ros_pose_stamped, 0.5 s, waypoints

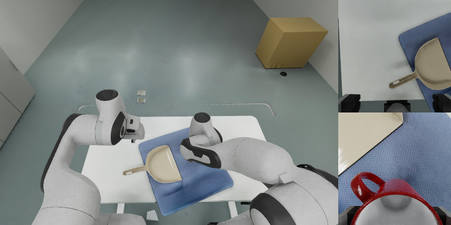R 388 -102 118, 0 0 -100, 94 -34 0, 68. L 329 244 314, 0 3 -100, -3 -100 -3, 78. Camera -72 43 989, 64 -1 -77, -1 -100 0
right_pose: {position: {x: 0.3883, y: -0.1024, z: 0.1179}, orientation: {x: 0.818, y: 0.575, z: 0.000, w: 0.000}}
right_gripper: {position: 0.0682}
left_pose: {position: {x: 0.3287, y: 0.2442, z: 0.3139}, orientation: {x: -1.000, y: 0.016, z: 0.001, w: 0.013}}
left_gripper: {position: 0.0780}

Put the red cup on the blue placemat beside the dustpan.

right_pose: {position: {x: 0.3517, y: -0.0757, z: 0.1168}, orientation: {x: 0.822, y: 0.570, z: -0.002, w: -0.002}}
right_gripper: {position: 0.0557}
